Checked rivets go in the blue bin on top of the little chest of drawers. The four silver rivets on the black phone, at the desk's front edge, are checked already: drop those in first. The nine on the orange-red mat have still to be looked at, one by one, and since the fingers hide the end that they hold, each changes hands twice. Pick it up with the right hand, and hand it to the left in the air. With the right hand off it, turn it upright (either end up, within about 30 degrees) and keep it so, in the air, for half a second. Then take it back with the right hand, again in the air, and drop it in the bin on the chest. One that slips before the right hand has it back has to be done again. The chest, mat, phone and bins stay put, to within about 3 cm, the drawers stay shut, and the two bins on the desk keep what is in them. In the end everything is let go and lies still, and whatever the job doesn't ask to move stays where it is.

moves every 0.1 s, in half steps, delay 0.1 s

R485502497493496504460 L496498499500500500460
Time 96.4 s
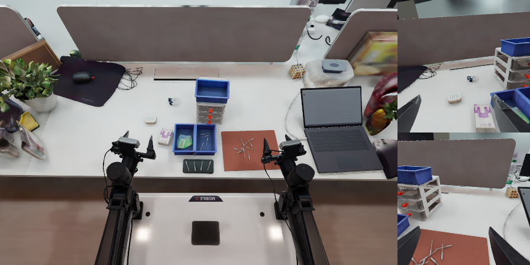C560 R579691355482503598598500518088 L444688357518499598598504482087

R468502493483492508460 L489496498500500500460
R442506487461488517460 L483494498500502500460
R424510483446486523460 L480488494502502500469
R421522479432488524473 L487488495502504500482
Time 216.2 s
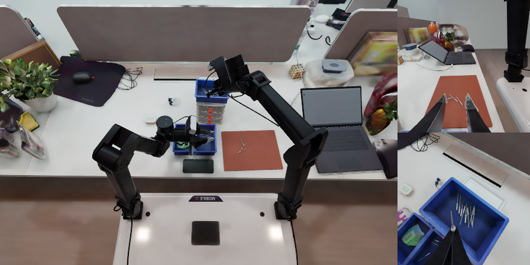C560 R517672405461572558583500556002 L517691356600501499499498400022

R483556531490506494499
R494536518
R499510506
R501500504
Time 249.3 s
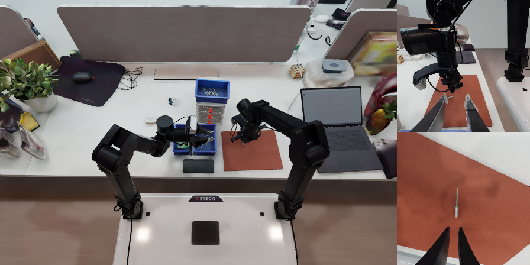C560 R556726365501600498591500540013 L517691356600501499499498400021

R497534505502506501500
R497530505
R497520505
R497514505
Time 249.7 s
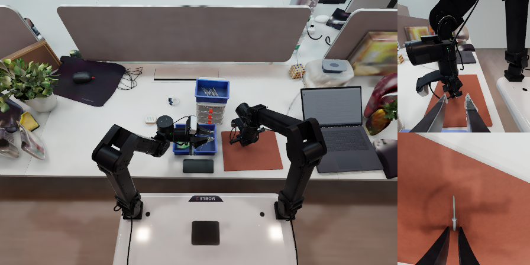C560 R556732365501600498592500538013 L517691356600501499499498400021

R497506505502502501486
R497504505502502501486
R497504503
R499504502
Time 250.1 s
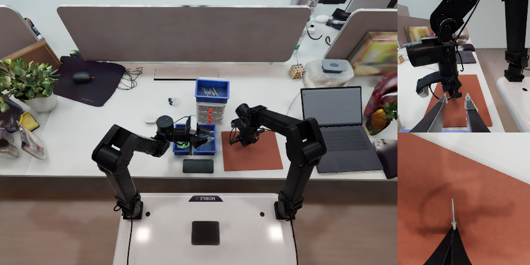C560 R556733365501600498593500538002 L517691356600501499499498400021

R499484502
R496466501
R495428487499512521499 L516500498475500500500
R493400477499520541499 L533500499453500501500
R488396464496528561499 L558498503416500501500
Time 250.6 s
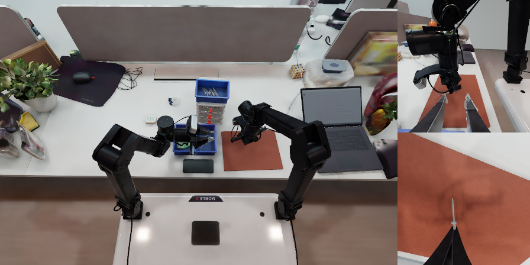C560 R556725364493600499594506534002 L519692356600501499499490401021

R484404457492528570499 L573498506387498502500
R480410449486528573499 L579500504371498503500
R478408448485526575499 L579498504367496504500
R478414448483522568499 L577498505369496504500
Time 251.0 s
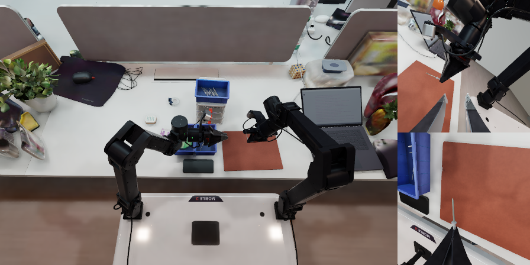C560 R555705356447585501585552511002 L535692356600501498500423437021

R480418449483518559499 L577500505371498503500
R482438459487510542499 L557500505402498502500
R485452469492506528499 L538500505431496502500
R490474484497502515499 L520498506463496500500
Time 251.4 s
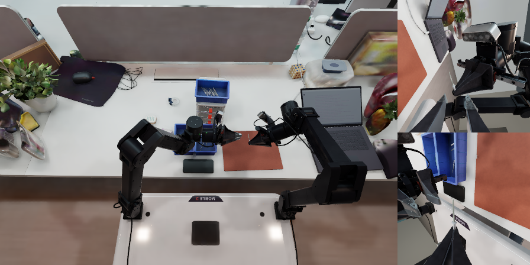C560 R552695349428569500569572499002 L545692356600502498502400490021

R494484493498500511499 L509498502484498500500
R495490497499500506499 L503496503
R496492499 L503496503
R494492499 L503496503
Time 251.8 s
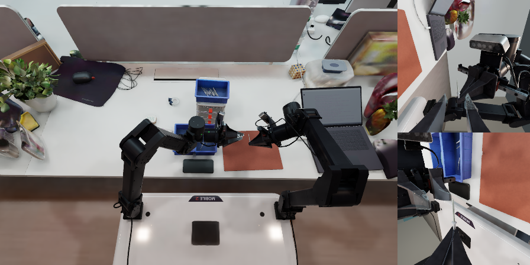C560 R552693348425567500567575498002 L547692356600502499502400502021

R494492499 L502496501
R496494499
R498496500
hold
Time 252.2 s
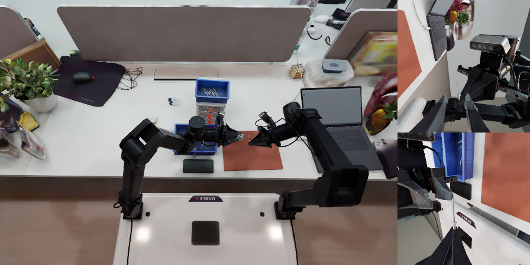C560 R552692348424565500565576498002 L547692357600502499502400502021

hold
hold
L510498500
L519498502
L529502501
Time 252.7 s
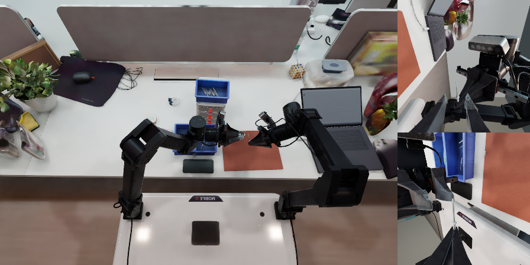C560 R552692348424565500565576498002 L548691357600501499501400502021

L533506502
L527506500
L516506500
L507504503500500502479
